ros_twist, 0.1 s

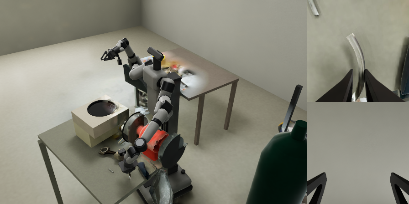R 334 -267 450, 93 7 -37, 7 93 35, 89. L 504 475 54, -2 -21 -98, -100 -1 2, 16. Base. Camera 914 1508 1316, -41 -72 -56, -87 49 0

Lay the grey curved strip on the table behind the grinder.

right_twist: {linear: {x: 0.000, y: 0.000, z: 0.000}, angular: {x: 0.00, y: 0.00, z: 0.00}}
right_gripper: {position: 0.089}
left_twist: {linear: {x: 0.037, y: -0.033, z: -0.048}, angular: {x: -0.12, y: -0.14, z: -0.04}}
left_gripper: {position: 0.000}
cmd_vel: {linear: {x: 0.000, y: 0.000}, angular: {z: 0.00}}
